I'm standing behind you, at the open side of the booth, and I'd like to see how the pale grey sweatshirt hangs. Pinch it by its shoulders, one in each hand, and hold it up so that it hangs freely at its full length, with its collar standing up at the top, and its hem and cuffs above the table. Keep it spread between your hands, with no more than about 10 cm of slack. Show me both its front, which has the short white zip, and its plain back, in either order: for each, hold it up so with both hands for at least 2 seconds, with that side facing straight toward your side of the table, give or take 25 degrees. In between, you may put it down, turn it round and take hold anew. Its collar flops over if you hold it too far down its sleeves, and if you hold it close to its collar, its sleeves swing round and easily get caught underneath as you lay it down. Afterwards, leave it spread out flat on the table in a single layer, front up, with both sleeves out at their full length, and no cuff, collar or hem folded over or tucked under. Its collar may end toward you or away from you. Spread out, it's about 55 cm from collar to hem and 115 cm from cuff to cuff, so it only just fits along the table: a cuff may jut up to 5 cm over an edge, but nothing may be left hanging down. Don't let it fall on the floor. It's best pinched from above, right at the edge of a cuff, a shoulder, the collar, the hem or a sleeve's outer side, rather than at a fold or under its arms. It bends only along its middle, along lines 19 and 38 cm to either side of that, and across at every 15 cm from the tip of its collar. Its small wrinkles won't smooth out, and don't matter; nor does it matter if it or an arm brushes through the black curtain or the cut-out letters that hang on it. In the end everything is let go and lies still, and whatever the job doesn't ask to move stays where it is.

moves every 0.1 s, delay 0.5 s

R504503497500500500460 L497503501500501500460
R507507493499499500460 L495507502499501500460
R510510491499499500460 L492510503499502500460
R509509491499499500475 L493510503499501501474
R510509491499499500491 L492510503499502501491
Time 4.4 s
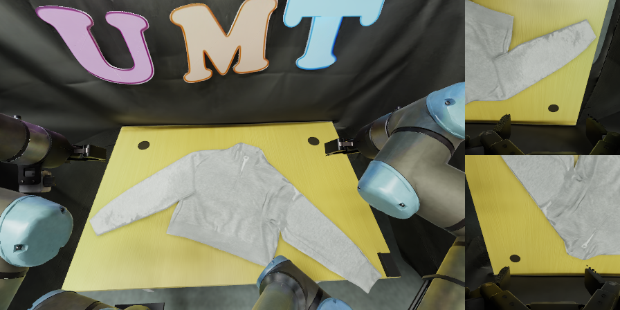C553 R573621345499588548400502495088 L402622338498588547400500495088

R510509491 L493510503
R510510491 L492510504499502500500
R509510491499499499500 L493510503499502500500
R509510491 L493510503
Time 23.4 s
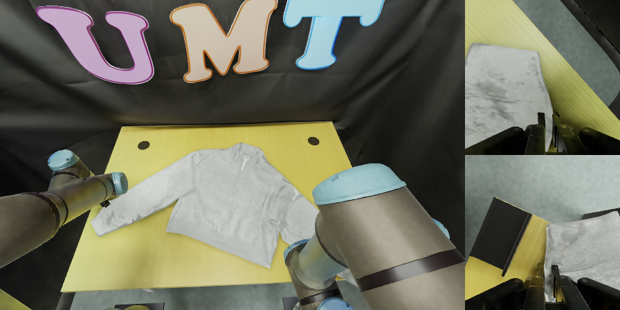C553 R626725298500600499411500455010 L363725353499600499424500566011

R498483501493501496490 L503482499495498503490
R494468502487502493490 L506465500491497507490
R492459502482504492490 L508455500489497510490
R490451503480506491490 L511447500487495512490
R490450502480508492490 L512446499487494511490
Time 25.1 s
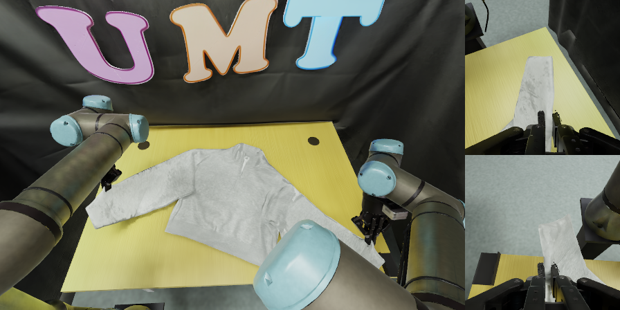C553 R605683303505583444400500492009 L385681349483589457408500538011

R486497504498508501492 L516495497499494500490
R485498504499508501492 L516497497499494499490
R484498504499509502492 L517497498499494499490
R484499503500509501492 L517498497500494499490
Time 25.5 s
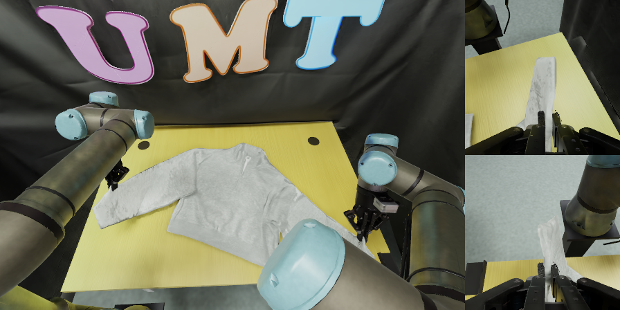C553 R599681304498581441400500503009 L391679348486588454405501531011

R488499503500507501492 L513499498500495499490
R488500503500505499492 L512500497501496501490
R488500503499504497492 L513500498501497503490
R485501503499504495492 L517501497501497505490
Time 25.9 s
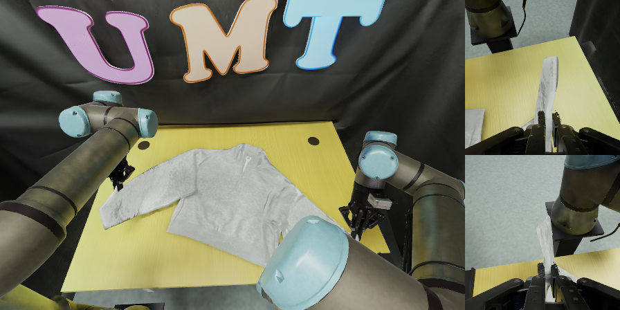C553 R595680305492579440401499512009 L396678347489587452403501524010

R485501502499504495492 L516501497501498505490
R484501503499504495492 L516501497502498506490
R486501503499504496492 L514500497502498505490
R485502503500504496492 L515502497502497505491
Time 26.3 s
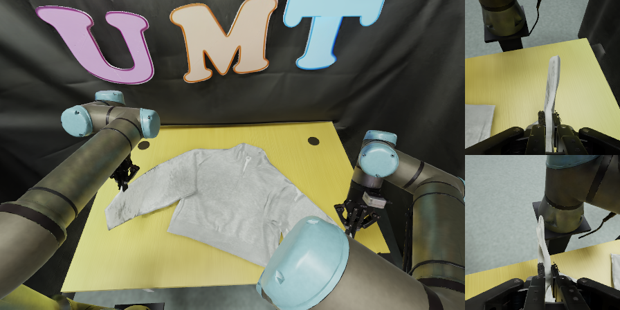C553 R589679306486579441402499521009 L402677346493587451402501517010

R486504502500504496492 L515503497502497504491
R485504503501505495492 L516504497502497504491
R485505503500505495492 L515504497502497504491
R484504503500504496492 L516504497502497504491
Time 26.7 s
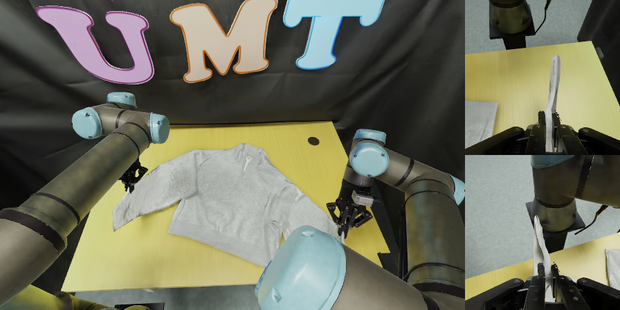C553 R584680307488580441404505526009 L408678345488587452401495514010

R485505503500504496492 L516504497502497504491
R487504502500504497492 L514503497502497504491
R488505502500504495492 L513505497502498504491
R487506502500503495492 L513506497502498505491
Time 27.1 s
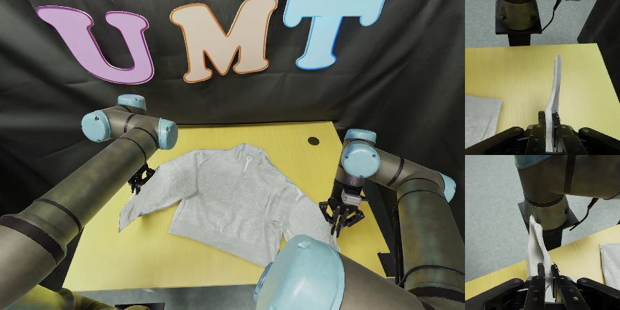C553 R579681308489580441405510530009 L413679344486587453401490511010

R486507503501503494492 L514507498503498505491
R486507503501503495492 L514507497503497505491
R486507503501503494492 L514508497503498505491
R486508502500503494492 L514507497502498505491
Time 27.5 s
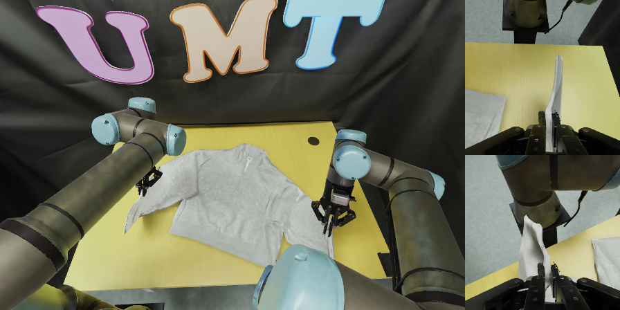C553 R573682309490581442408515536009 L419680342483587455401484506009

R488507502500503495492 L512506498502498504491
R489508502500503495492 L512508498502498504491
R489509502501502495492 L512510498503498505491
R488511502500502494492 L513511497503499506491
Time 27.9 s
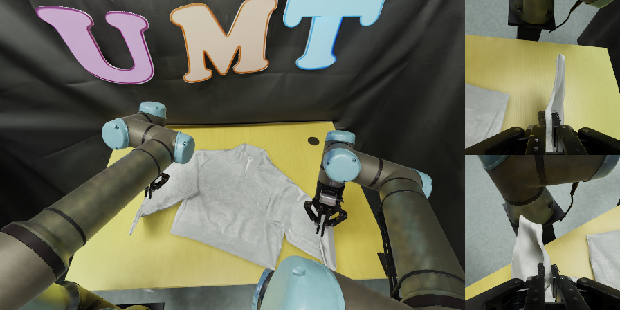C553 R569684310494582443411521540009 L424683341479588457403478503009

R488510502500502494492 L512511497503498506491
R488510502500503493492 L513511497502499505491
R487511502501503493492 L513511498503498505491
R489510502501502495492 L511510498502499504491
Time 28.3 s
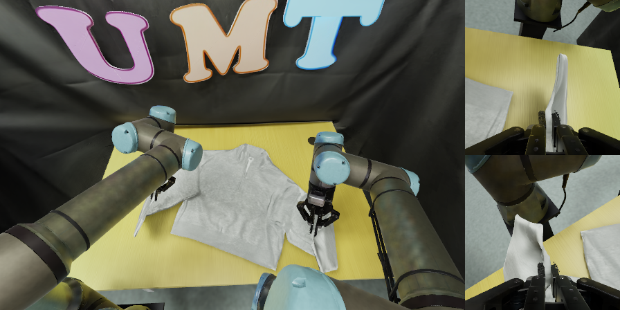C553 R565686311497583444413526543009 L428685341476587458404473500009

R490511502500502495492 L510511498503498505491
R491511501500502495492 L510513498503499505491
R490513501501502493492 L510514498503498505491
R491513501501502493492 L510514498503499504491
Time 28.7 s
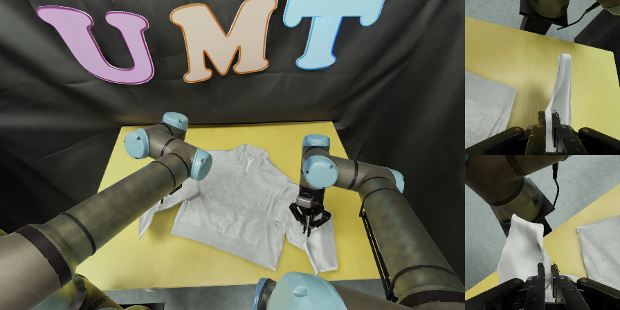C553 R560690312503583445417533546009 L433689340470587461406466497010

R491514502501502493492 L510514498503498504491
R491514502501502494492 L511515498503499505491
R492512501501501495492 L508512498503499504491
R493512500501501495492 L507513498503499504491
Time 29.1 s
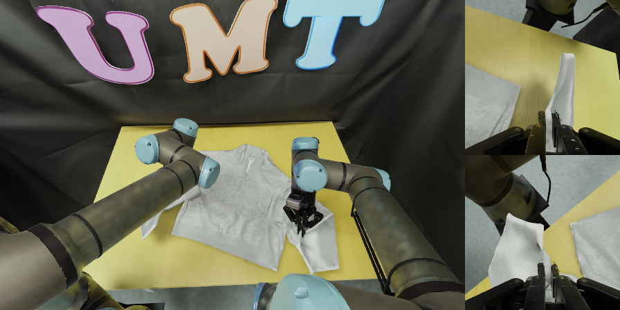C553 R557694312507583445421538548009 L436693339465586463409460494010

R495514500501502495492 L506514499504499503490
R495516500502502494492 L506516499504498504490
R495516501502502494492 L506517499504499503490
R494515501502502494492 L506516499504498503490
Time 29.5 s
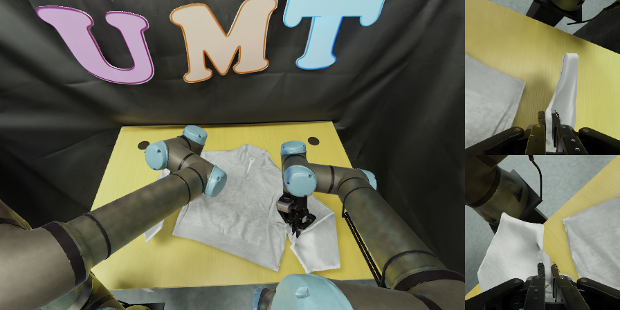C553 R554699313513584447426544551009 L439697339461585465411455490010

R495515501502502495492 L506515499504499503490
R495513500502501495492 L505514499503499503490
R497509500502501497492 L503510499
R497508500502501498492 L502509499502499501490
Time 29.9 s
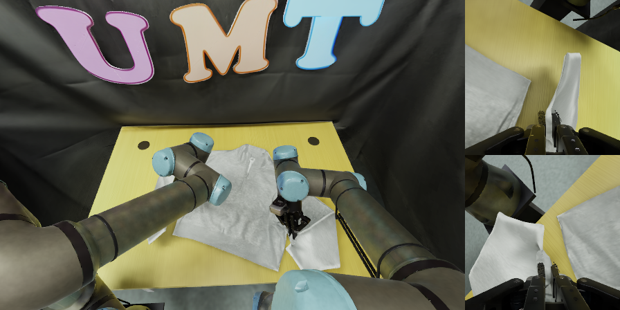C553 R552703313518584448430548553009 L441702338458585468413452487010

R499509500502501498492 L502509499503499501490
R498510500502501497492 L502511499503499501490
R498509500502501497492 L502510500502500501490
R498508500502501498492 L501509500502500501490
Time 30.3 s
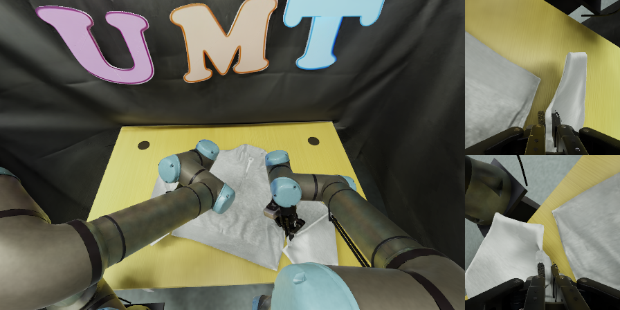C553 R550708313523584450434551555009 L443707338455585471416449483010

R499508500502500498492 L501508500
R499507500 L501507499502499501490
R499506500501501498492 L501507499
R499505500 L501506499502500501490
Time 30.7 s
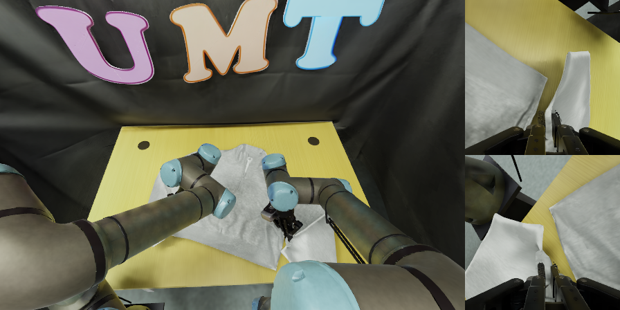C553 R550711313525584452436551557009 L443710338454585473416449481010

R499506500501501498492 L501506500
R499504500 L501504500
R499504500 L501504500501499500490
R499503500501500499492 L501504499
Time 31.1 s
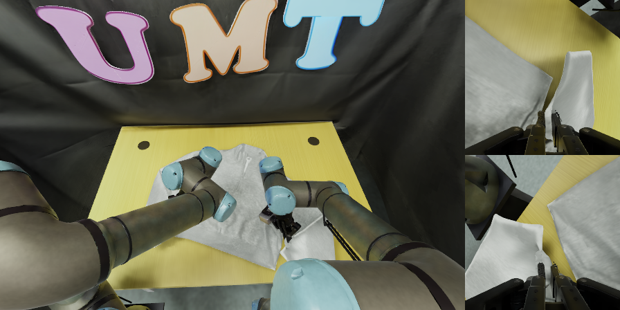C553 R550713313527585454438552559009 L444713338453585475417448479011

R499504500 L501505499501500500490
R499504500 L501504499501500500490
R499504500501501499492 L501504499
R499504500 L501503500501500501490
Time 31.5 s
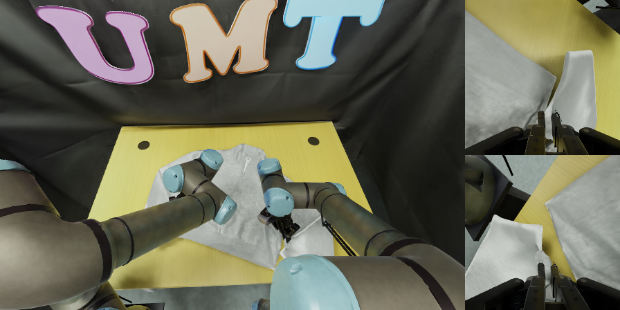C553 R550715313528585455439552560009 L444714338453585476417448479011

R499503500 L501504500
R499503500501500500492 L501504500
R499503500 L501504499501500500490
R499504500501500499492 L501504499
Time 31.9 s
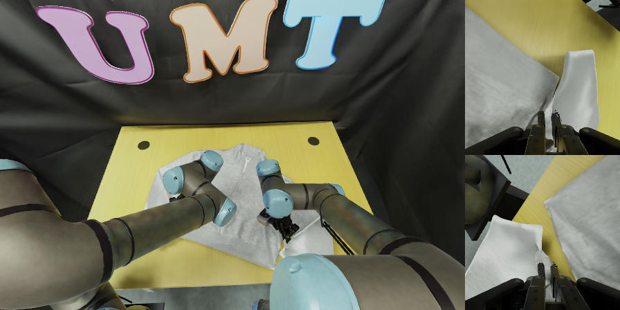C553 R549716313529585455440552560009 L444715338453585477418448477011

R499503500 L501504499
R499504500501500499492 L501503500501500500490
R499503500 L501503500
R499502500 L501502500
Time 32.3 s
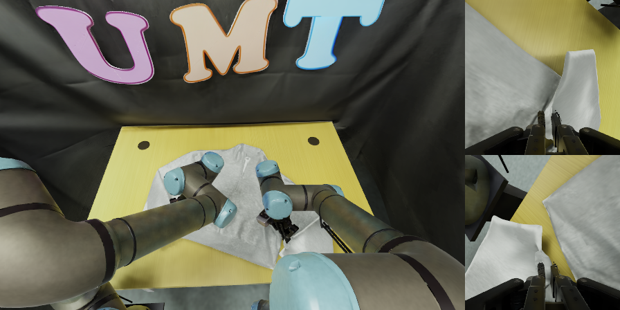C553 R549717313529585456440552561009 L444716338452585478418448477011

hold
hold
hold
hold
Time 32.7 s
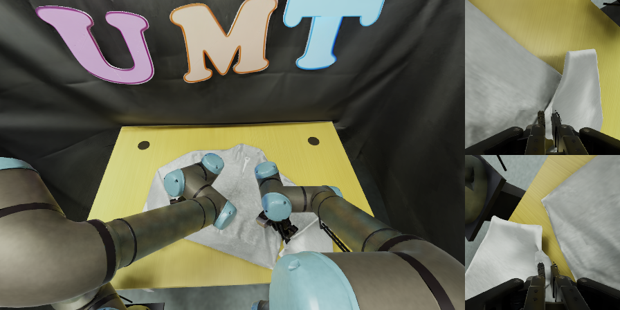C553 R549718313530585457441552561009 L444717338452585479418448476011

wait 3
R499501500500500500535 L501501499500500500533
R499501500500500500535 L501501499500500500533
R499501500500500500535 L501501499500500500533
R500501500500501500523 L500501500500500500523
R500500500500500500510 L500501500500500500510
hold
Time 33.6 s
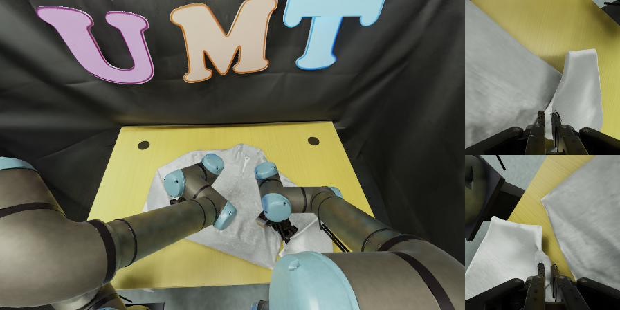C553 R549718313531585457441552562009 L444718338452585479418448476011

hold
hold
hold
hold
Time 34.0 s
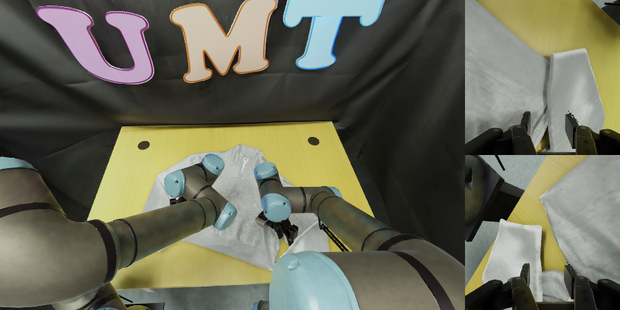C553 R549718313530585457441552562044 L444718337452585479418448476044

hold
hold
hold
hold
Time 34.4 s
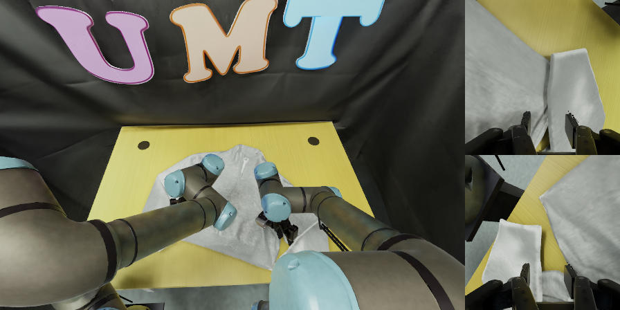C553 R549718313530585457441552562044 L444718337452585479418448476044

R501497502501497501500 L501496502502497499500
R501493503501493503500 L501492504503493498500
R502491507501490504500 L502490509504490498500
R502492510501490504500 L503491513504490498500
R503493512501490504500 L504492515504491498500
R503492513501490504500 L503492515504491498500
R502495509501493503500 L502494510502494498500
R502496509501494502500 L502496511502494499500
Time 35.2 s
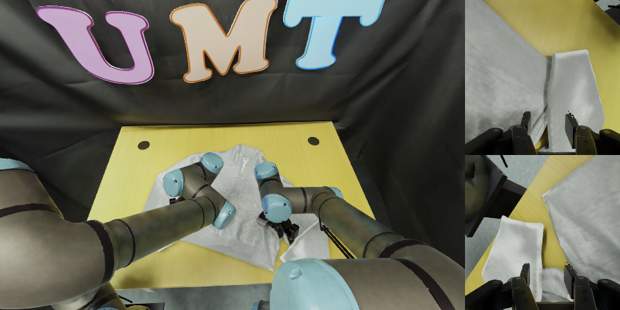C553 R549717314531586459438551560044 L444717338453586479419449472044

R502497510501494502500 L503497512502495499500
R503496513501493503500 L504496517503493499500
R503496514501493503500 L503496516503493498500
R503497514501493503500 L503496516503493498500
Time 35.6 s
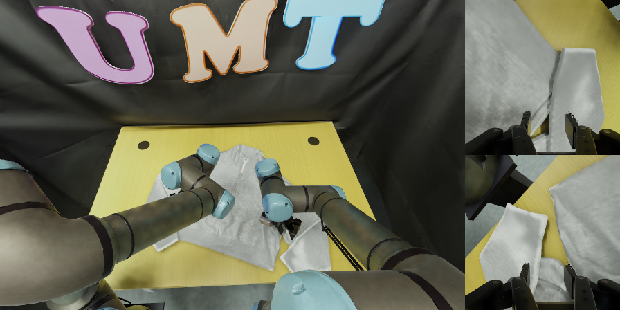C553 R550714317531588464428547552044 L445714343458588478421452460044

R503497512500493503500 L502497514502494498500
R503498512500494503500 L503497514502494499500
R503498512500494503500 L503498515502494499500
R503499513501494503500 L504497516503494499500
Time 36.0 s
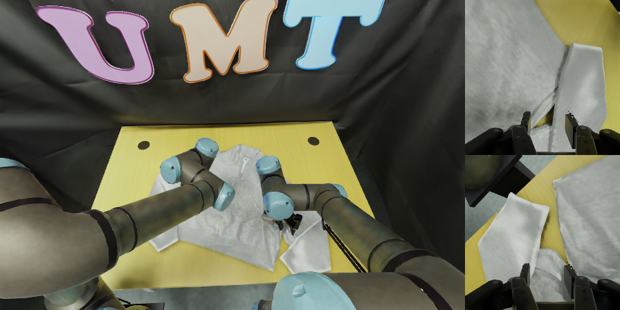C553 R551713322531589468422544545044 L446713348461589478424455452044

R503499513501494502500 L503498517502494499500
R503499514501494502500 L503497517502494498500
R503498514501494502500 L503498517502494498500
R502498511500495503500 L503498513502495499500
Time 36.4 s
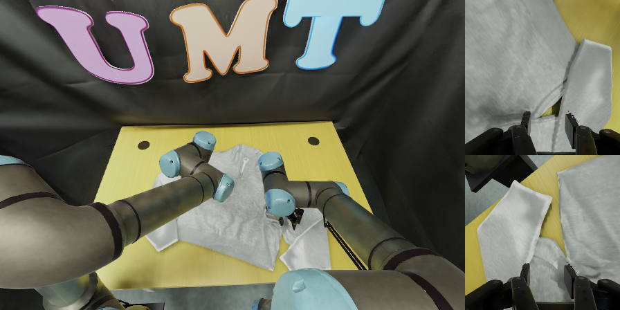C553 R552711326531591470417541538044 L447712353465591477428458445044

R502499511500495503500 L503499514502495499500
R502500512500495502500 L503498514502495499500
R503500513501494502500 L503498517502495499500
R503499513501494502500 L504498517503495499500
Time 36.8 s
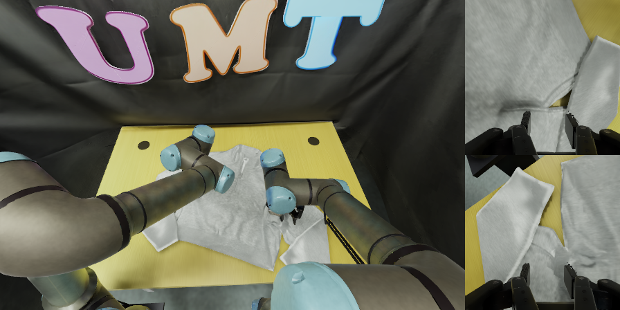C553 R553711331530592474413538532044 L448711359468592477431461439044

R504499514501494503500 L503499517502494499500
R503499514500494503500 L503498516502494498500
R503500513500494503500 L503498516502494499500
R503500513500494502500 L503498516502495499500
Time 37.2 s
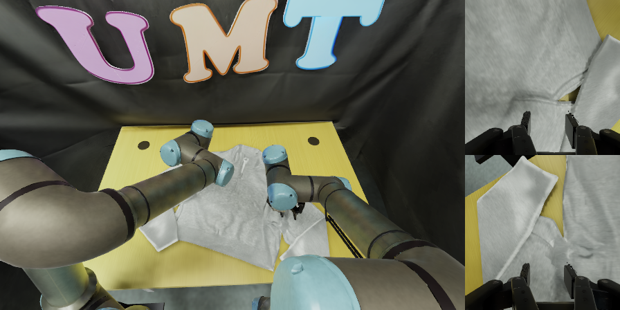C553 R554710335529593476410535526044 L449710364470593478435463434044

R503500513501494502500 L503499517503495499500
R503500514501495502500 L503499517502495499500
R503500514501495503500 L503499517502494499500
R503500514500495503500 L503499517502494499500
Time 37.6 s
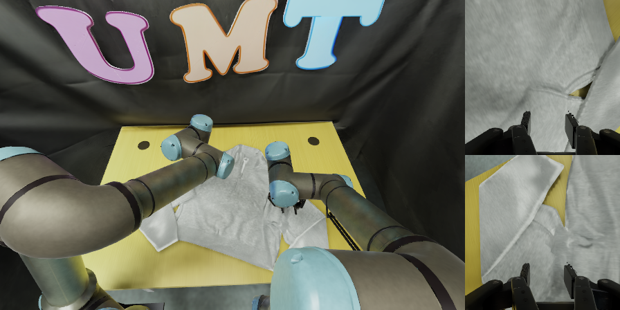C553 R555710339528594479408532521044 L450710369473594478439466429044

R503500513500494503500 L503499517502494498500
R503500513500494502500 L503499517502495498500
R502500510501496502500 L502499512502496499500
R502500510501496502500 L502500512502496500500
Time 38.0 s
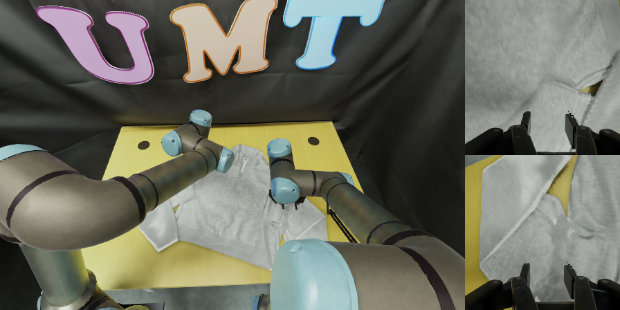C553 R556710344527595482405529513044 L452710375476595479443469424044

R502501511501496502500 L503500513502496499500
R503501513500494502500 L504499517502495499500
R503501514500494502500 L503499516502495498500
R503500514500494503500 L503499517502494499500
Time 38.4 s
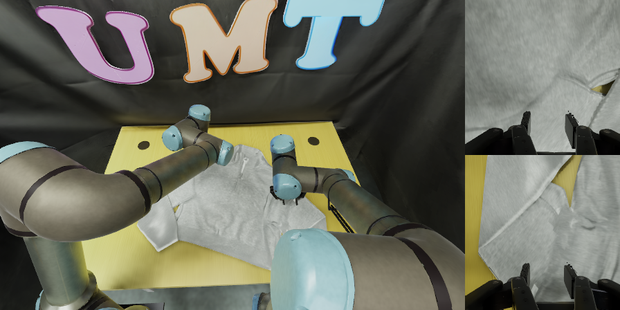C553 R557709349525595484404526506044 L453709381479596480448472419044

R503500514501494503500 L502500517502494499500
R503500514501494503500 L503500518502494499500
R502501509501496501500 L502500512502496499500
R502501509500496501500 L502500512502496499500
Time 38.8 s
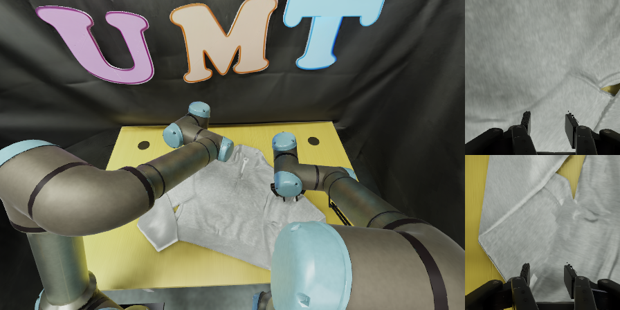C553 R557709352524596486403524502044 L453710385480596481451474417044

R502501510500496502500 L502500512502496499500
R503501513500494503500 L503500517502495499500
R503501514501494503500 L504500517502494499500
R503502514501494502500 L503500518502494499500
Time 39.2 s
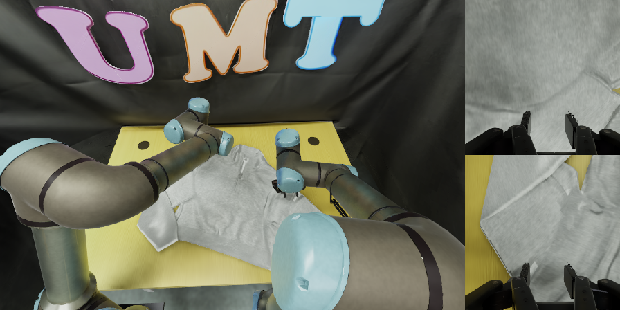C553 R558709357522597488402521494044 L454710391483597482457476413044

R503502514501494502500 L503500517502494498500
R503502513500495502500 L502500516502495498500
R503501513500494503500 L503500516503495499500
R503501513500494503500 L503500516503494499500
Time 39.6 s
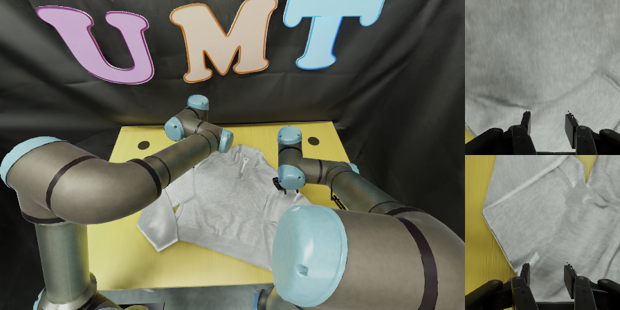C553 R559709361520598490402518488044 L455710396485598484462479410044

R503502513501493503500 L503501517503494499500
R503502514501494503500 L503501517502494498500
R503502514501494503500 L503501518502494499500
R503502514500494503500 L503501518502494499500
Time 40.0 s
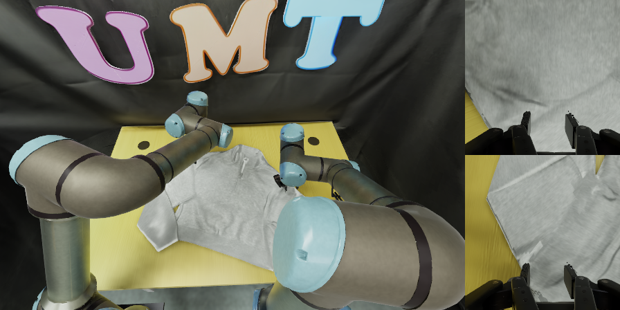C553 R560710365518598492403516482044 L456710402488598485468482407044

R502502510500495502500 L502501514502495499500
R503502511500494502500 L502501513502495499500
R503503510501494502500 L503501514502494498500
R503503513501493503500 L503501516503493498500
